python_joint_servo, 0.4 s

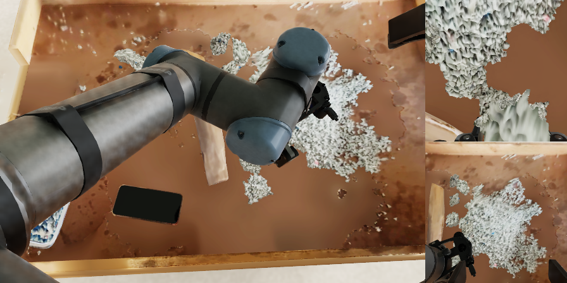R joints -71 -54 -112 -77 81 15, 380 -307 433, 49 0 -87, 1 -100 1, 88. L joints -122 -105 -108 -57 90 30, 383 -149 105, 0 1 -100, -89 -46 0, 57. Camera 67 6 767, 46 -6 -89, -7 -100 3
right.servo_j([-1.243, -0.939, -1.951, -1.338, 1.413, 0.264])
right.gripper.move(0.088)
left.servo_j([-2.130, -1.833, -1.893, -0.991, 1.573, 0.529])
left.gripper.move(0.057)

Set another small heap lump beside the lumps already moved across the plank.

left.servo_j([-2.242, -1.970, -1.943, -0.804, 1.572, 0.453])
left.gripper.move(0.016)
